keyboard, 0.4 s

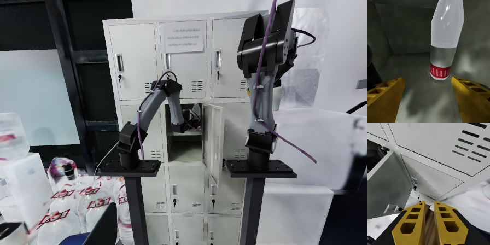R 346 7 636, -25 61 75, 91 -12 39, 11. L 42 213 902, 24 8 97, 97 -2 -23, 80. Camera 274, -1 23 97, 100 3 0

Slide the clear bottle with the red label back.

R> a40 f24 w1 k3 q8 l1 x11 L> d5 f3 w13 k1 e4 x1
